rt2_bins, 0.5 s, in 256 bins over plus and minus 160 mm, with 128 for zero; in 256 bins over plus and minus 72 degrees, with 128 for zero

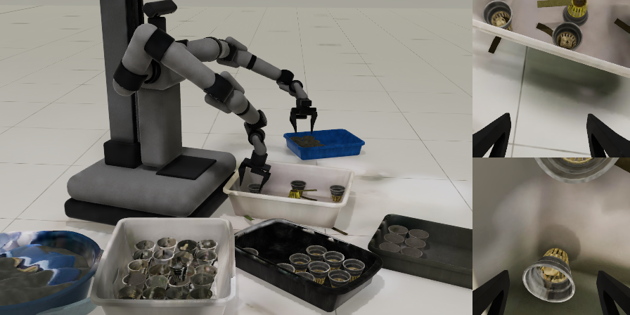R 278 127 96, -23 -13 -97, 96 15 -25, 70. L 392 461 225, 20 -54 -82, -93 -36 1, 61. Camera 890 -1644 893, -33 88 -34, 94 35 0

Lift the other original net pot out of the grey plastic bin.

0 131 178 144 156 127 176 55 128 128 128 128 128 128 78
